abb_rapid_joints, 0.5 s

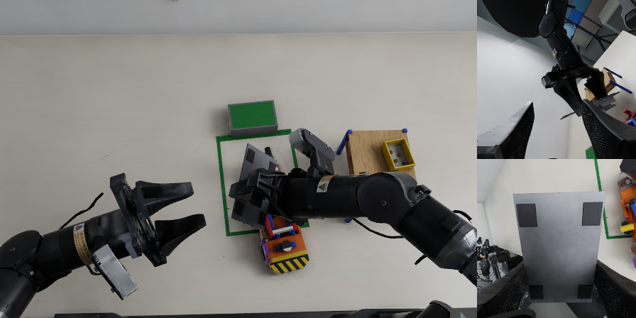R joints 37 73 -50 43 40 22, 206 -28 237, 22 71 -67, -9 -67 -74, 76. L joints -11 60 -21 70 -68 7, 166 65 321, 29 -95 6, -44 -19 -88, 56. Camera 3 3 850, 41 -1 -91, -2 -100 0
T_ROB_R: MoveAbsJ [36.6,72.6,-50.0,43.2,40.4,21.8], vmax, fine, tool0;
T_ROB_R: g_MoveTo 75.6;
T_ROB_L: MoveAbsJ [-11.1,60.0,-20.6,70.2,-68.1,6.8], vmax, fine, tool0;
T_ROB_L: g_MoveTo 56.4;

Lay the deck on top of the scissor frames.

T_ROB_R: MoveAbsJ [47.6,73.5,-45.5,5.4,31.9,44.2], vmax, fine, tool0;
T_ROB_R: g_MoveTo 34.4;
T_ROB_L: MoveAbsJ [-11.1,59.9,-20.6,70.2,-68.1,6.8], vmax, fine, tool0;
